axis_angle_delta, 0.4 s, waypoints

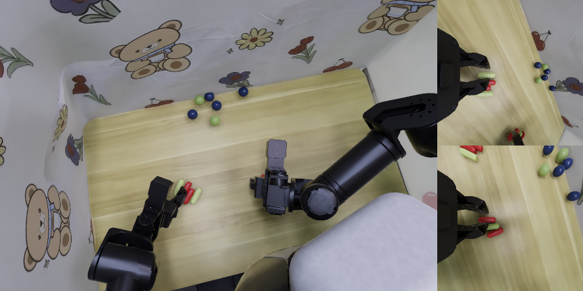R 252 -31 27, 19 -6 -98, -31 -95 0, 26. L 299 235 26, 48 -32 -81, -55 -83 0, 27. Camera 197 125 956, 21 -5 -98, -22 -97 0

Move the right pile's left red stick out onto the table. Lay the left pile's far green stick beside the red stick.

right position: 0.1 0.2 0.0; gripper: 2.6
left position: 0.2 0.4 -0.6; rotation: 0.98 0.18 -0.03 0.5; gripper: 2.6
